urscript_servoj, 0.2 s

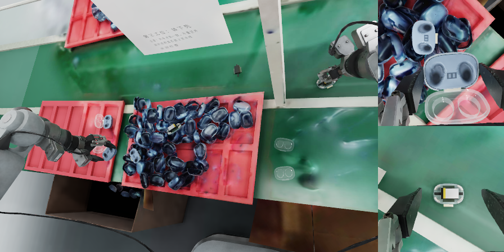R joints 55 59 -133 62 117 -23 -29, 700 -313 95, 40 23 -89, 50 -87 0, 70. L joints 95 23 -53 -95 -19 -34 75, 400 406 148, -2 -14 -99, -70 70 -9, 61. Camera 304 -200 861, 25 38 -89, 11 -93 -36
servoj([0.9640, 1.0353, -2.3292, 1.0800, 2.0435, -0.3985, -0.5106]) # right
rq_move(76) # right
servoj([1.6539, 0.3987, -0.9317, -1.6561, -0.3399, -0.5849, 1.3050]) # left
rq_move(100) # left

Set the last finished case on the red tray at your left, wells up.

servoj([1.6312, 0.4073, -0.8570, -1.5712, -0.3766, -0.6120, 1.3087]) # left
rq_move(136) # left
